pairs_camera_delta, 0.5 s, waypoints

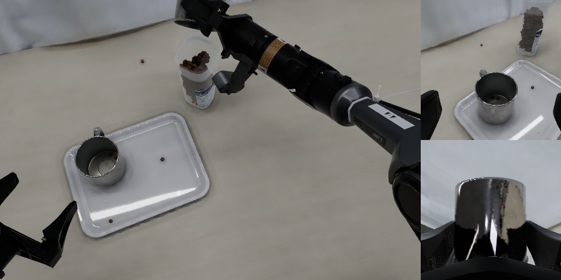R -14 -211 644, -75 -59 29, 39 -5 92, 79. L -256 85 590, 38 -64 67, 91 38 -15, 99. Camera 773, 0 -35 -94

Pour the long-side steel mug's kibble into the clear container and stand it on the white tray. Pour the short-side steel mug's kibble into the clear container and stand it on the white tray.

R: position x=+0 y=+5 z=+5 rotation rx=-0.4 ry=+0.1 rz=+0.1 grip=-24 | L: position x=+0 y=+0 z=+0 rotation rx=-0.6 ry=+0.2 rz=+0.5 grip=+1
